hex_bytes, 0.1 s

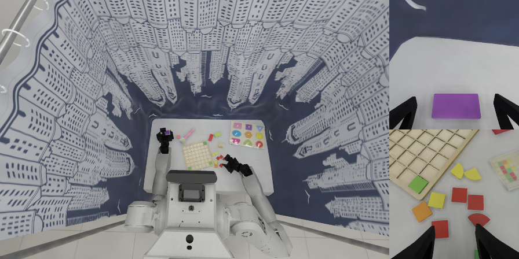R 222 1333 263, -54 73 41, 64 4 76, 44. L -257 1350 522, -13 51 85, 99 0 15, 84. Camera 1393, -1 93 37, 100 1 0

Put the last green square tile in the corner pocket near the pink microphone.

7C88587D57B48168587F88008008008008008000D0
